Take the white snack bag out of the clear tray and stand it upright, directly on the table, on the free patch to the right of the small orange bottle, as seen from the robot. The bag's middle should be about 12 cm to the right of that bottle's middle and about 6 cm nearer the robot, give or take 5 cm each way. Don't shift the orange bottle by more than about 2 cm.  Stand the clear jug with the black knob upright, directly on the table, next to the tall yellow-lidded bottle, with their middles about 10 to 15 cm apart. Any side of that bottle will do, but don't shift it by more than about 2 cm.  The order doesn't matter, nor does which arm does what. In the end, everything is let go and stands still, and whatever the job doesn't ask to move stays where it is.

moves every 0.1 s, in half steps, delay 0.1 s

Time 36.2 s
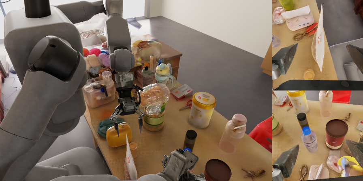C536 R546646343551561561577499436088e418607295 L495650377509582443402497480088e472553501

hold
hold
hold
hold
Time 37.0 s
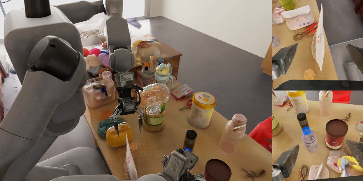C536 R546646343551561561577499436088e418607295 L495650377509582444402497480088e472553501

hold
hold
hold
hold
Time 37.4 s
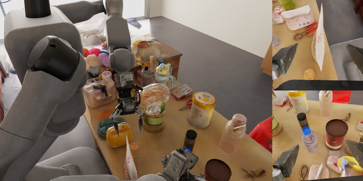C536 R546646343551561561577499436088e418607295 L495650377509582444402497480088e471553501

done
